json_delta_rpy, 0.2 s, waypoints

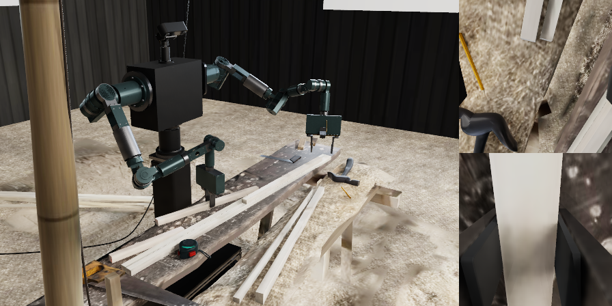R 300 -95 11, 0 -1 -100, 95 -32 1, 23. L 631 298 203, 9 -21 -97, -93 -37 -1, 79. Camera 1331 -1483 870, -52 78 -34, 83 56 0

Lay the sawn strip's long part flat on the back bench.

{"right": {"rotation": {"roll": 0.0, "pitch": -0.1, "yaw": -0.1}, "grip": 0.00}, "left": {"position": {"x": 0.1, "y": 4.3, "z": -2.9}, "rotation": {"roll": 0.2, "pitch": 0.3, "yaw": 0.4}}}
